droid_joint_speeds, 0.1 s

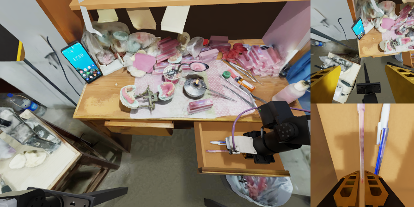R joints 5 110 37 -18 -6 -89, 235 -274 65, -2 9 -100, 100 7 -1, 5. L joints 12 78 97 -83 7 12, 279 347 454, 46 -2 -89, -4 -100 0, 93. Camera 108 12 612, 48 11 -87, 12 -99 -6

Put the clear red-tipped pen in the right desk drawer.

[0.00, 0.00, 0.00, 0.00, 0.00, 0.00, 1.00, 0.00, 0.00, 0.00, 0.00, 0.00, 0.00, 0.00]
